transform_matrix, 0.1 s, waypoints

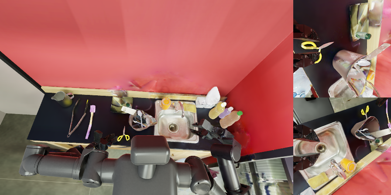R 299 -311 278, 37 44 -82, 88 -46 15, 30. L 244 252 97, 59 -47 -66, -40 -88 27, 29. Camera -5 8 1313, 45 1 -89, 6 -100 2
right matrix: 0.310 0.876 0.369 0.299 0.771 -0.459 0.442 -0.311 0.557 0.148 -0.817 0.278; gripper: 0.030
left matrix: 0.705 -0.400 0.586 0.244 -0.109 -0.877 -0.468 0.252 0.701 0.266 -0.662 0.097; gripper: 0.029

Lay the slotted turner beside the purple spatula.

right matrix: 0.313 0.876 0.368 0.299 0.772 -0.460 0.439 -0.312 0.554 0.147 -0.820 0.278
left matrix: 0.709 -0.398 0.581 0.259 -0.068 -0.860 -0.506 0.264 0.701 0.320 -0.637 0.118; gripper: 0.028
